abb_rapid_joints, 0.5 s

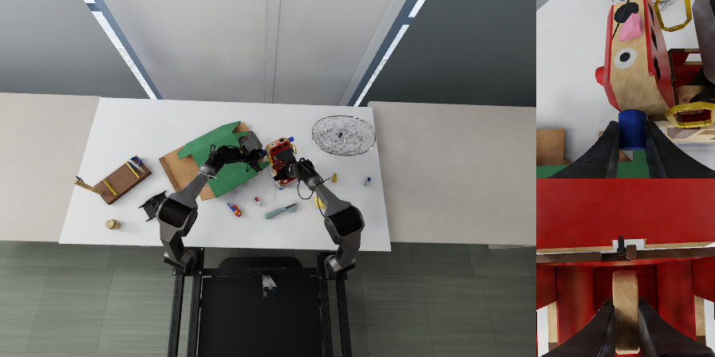R joints 28 110 -72 6 36 -9, 391 -99 78, 31 19 -93, 51 -86 0, 15. L joints -25 111 -81 -52 34 70, 431 15 164, 38 -63 -68, -86 -51 -1, 20. Camera 0 0 1108, 32 -2 -95, 3 -100 3
T_ROB_R: MoveAbsJ [27.5,110.0,-72.3,5.6,36.0,-9.0], vmax, fine, tool0;
T_ROB_R: g_MoveTo 15.1;
T_ROB_L: MoveAbsJ [-24.8,110.6,-80.6,-52.2,34.3,70.0], vmax, fine, tool0;
T_ROB_L: g_MoveTo 19.8;

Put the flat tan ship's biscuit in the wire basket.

T_ROB_R: MoveAbsJ [27.0,106.0,-77.7,5.6,45.5,-8.4], vmax, fine, tool0;
T_ROB_R: g_MoveTo 0.0;
T_ROB_L: MoveAbsJ [-25.0,110.8,-81.3,-51.0,35.3,69.2], vmax, fine, tool0;
T_ROB_L: g_MoveTo 0.0;
